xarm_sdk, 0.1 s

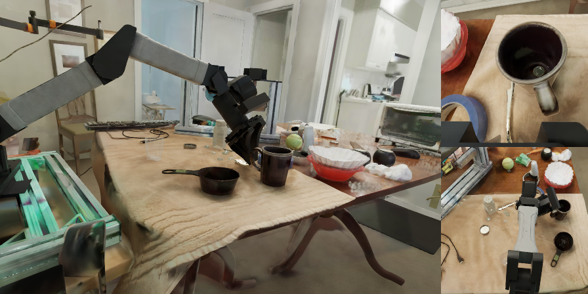R 599 -103 32, 41 -57 -71, -91 -31 -28, 24. Camera 204 -655 232, 45 86 -25, 89 -45 8
arm.set_servo_cartesian([599.1, -103.0, 32.4, -158.2, -39.8, -85.8])
arm.set_gripper_position(277)

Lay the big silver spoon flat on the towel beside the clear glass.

arm.set_servo_cartesian([611.9, -109.6, 30.3, -155.8, -39.5, -85.9])
